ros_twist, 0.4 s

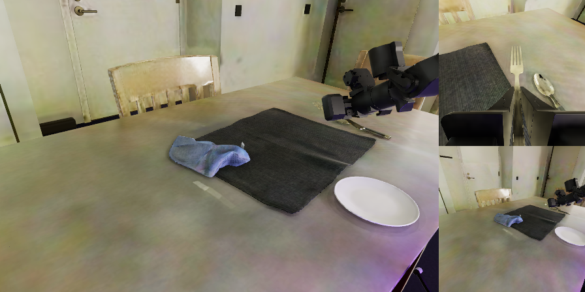R 538 -215 54, 76 -32 -57, -39 -92 -1, 6. Camera 194 512 331, 66 -58 -47, -64 -77 3

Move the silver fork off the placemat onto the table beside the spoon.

twist: {linear: {x: -0.039, y: -0.043, z: -0.001}, angular: {x: 0.00, y: 0.00, z: 0.00}}
gripper: {position: 0.000}
